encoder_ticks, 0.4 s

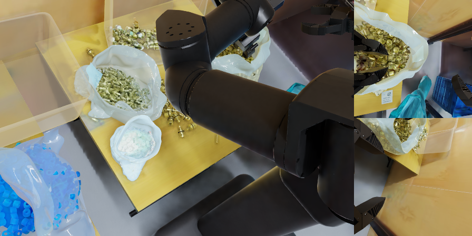R joints 17 -10 -39 -110 10 26 63, 376 -450 192, 77 29 -56, 36 -93 1, 94. L joints -59 6 -83 -85 40 56 -18, 377 -194 155, 3 -53 -85, -100 -6 1, 29. Camera 51 522 884, 26 -46 -85, -56 -79 25
2242,1934,1607,802,2157,2344,2768,94,1373,2119,1100,1085,2501,2690,1847,29

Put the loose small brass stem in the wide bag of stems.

2242,1934,1607,802,2157,2344,2768,94,1472,2129,1310,907,2649,2976,2128,30
